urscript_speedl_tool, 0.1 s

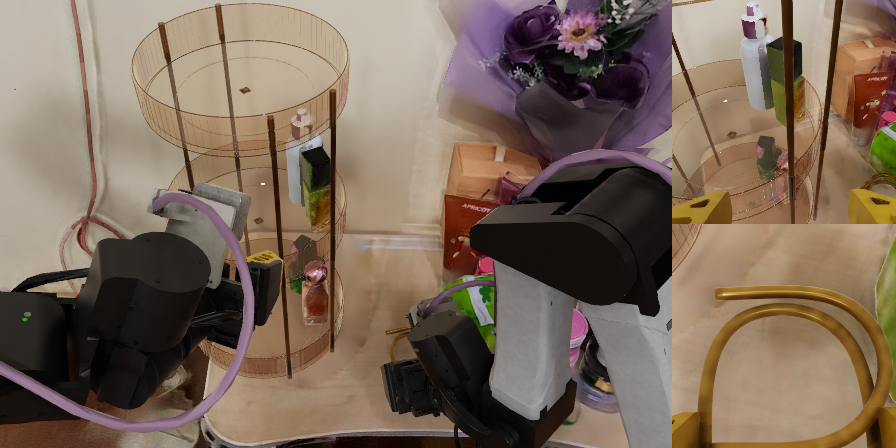R 114 737 502, -19 65 74, 96 -2 26, 69. L -90 464 439, 35 28 89, 93 2 -37, 47. Camera 806, 0 69 72, 100 0 0

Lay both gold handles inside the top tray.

speedl(in_tool([0.036, -0.011, -0.011, 0.00, 0.00, 0.00]), a=5) # right
rq_move(88) # right
speedl(in_tool([0.001, 0.004, 0.000, 0.00, 0.00, 0.00]), a=5) # left
rq_move(125) # left
